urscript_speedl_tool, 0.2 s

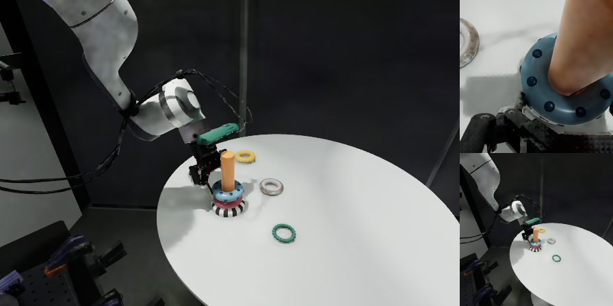R -38 454 587, 37 86 -34, -67 0 -74, 86. Camera 512, -1 49 87, 100 2 0

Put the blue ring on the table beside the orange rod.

speedl(in_tool([0.005, -0.005, 0.007, 0.00, 0.00, -0.01]), a=5)
rq_move(30)
